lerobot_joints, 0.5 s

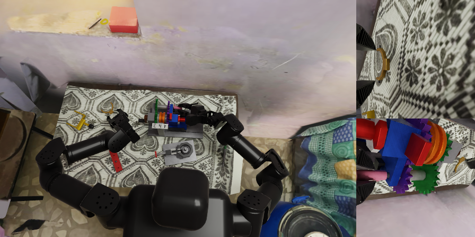R joints -39 -38 55 -104 5 17 36, 512 17 90, 40 73 -56, 80 1 59, 17. L joints -69 69 -100 -119 -68 26 -82, 460 383 58, 49 51 -71, -72 70 0, 45. Camera 68 15 1243, 32 1 -95, 6 -100 1
{"right_j1.pos": -39.1, "right_j2.pos": -37.9, "right_j3.pos": 55.1, "right_j4.pos": -103.5, "right_j5.pos": 5.4, "right_j6.pos": 17.0, "right_j7.pos": 36.1, "right_grip.pos": 18, "left_j1.pos": -68.8, "left_j2.pos": 68.6, "left_j3.pos": -100.5, "left_j4.pos": -119.3, "left_j5.pos": -68.2, "left_j6.pos": 25.6, "left_j7.pos": -81.6, "left_grip.pos": 48}

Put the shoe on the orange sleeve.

{"right_j1.pos": -39.5, "right_j2.pos": -37.1, "right_j3.pos": 55.6, "right_j4.pos": -103.7, "right_j5.pos": 5.9, "right_j6.pos": 17.4, "right_j7.pos": 36.1, "right_grip.pos": 0, "left_j1.pos": -68.8, "left_j2.pos": 68.6, "left_j3.pos": -100.5, "left_j4.pos": -119.3, "left_j5.pos": -68.2, "left_j6.pos": 25.6, "left_j7.pos": -81.6, "left_grip.pos": 48}
